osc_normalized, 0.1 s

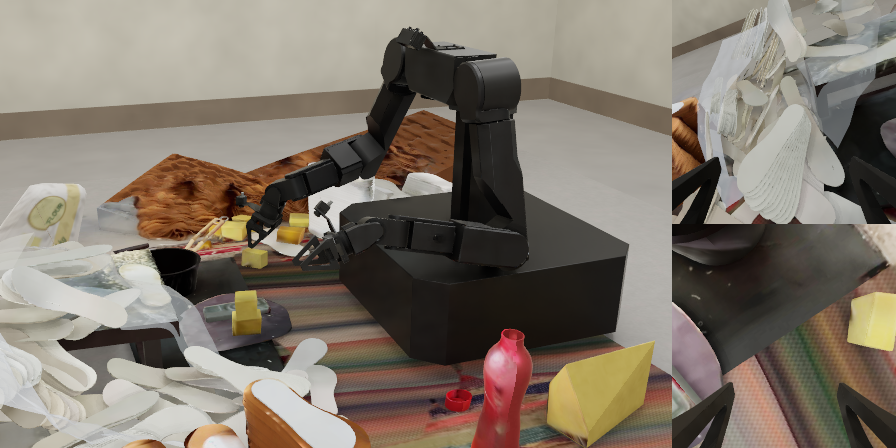R 396 -383 138, 34 -21 -92, -60 -80 -4, 79. L 448 219 311, 94 -1 -33, -11 -95 -29, 99. Camera 909 1684 962, -32 -88 -34, -94 35 0

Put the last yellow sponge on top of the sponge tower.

[-0.047, -0.156, -0.050, 0.009, 0.010, -0.070, -0.39, 0.000, 0.000, 0.000, 0.000, 0.000, 0.000, -0.99]
